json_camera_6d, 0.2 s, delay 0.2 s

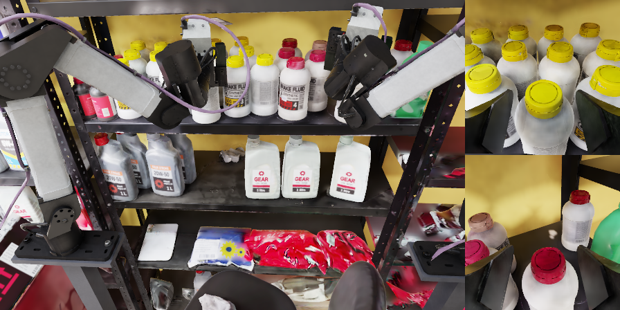R 299 -235 770, 47 -68 56, 88 31 -37, 75. L -77 -221 814, 0 -69 72, 100 -2 -1, 76. Camera 450, -4 -80 -59
{"right": {"position": [0.299, -0.235, 0.770], "rotation": [-0.071, -0.669, -0.740, 0.877, 0.311, -0.366], "gripper": 0.075}, "left": {"position": [-0.077, -0.221, 0.814], "rotation": [-0.025, -0.721, -0.692, 1.000, -0.020, -0.014], "gripper": 0.076}}

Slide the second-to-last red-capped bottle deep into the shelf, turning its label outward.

{"right": {"position": [0.291, -0.221, 0.777], "rotation": [-0.092, -0.677, -0.730, 0.983, 0.058, -0.177], "gripper": 0.076}, "left": {"position": [-0.075, -0.225, 0.808], "rotation": [-0.038, -0.726, -0.687, 0.982, 0.102, -0.162], "gripper": 0.076}}
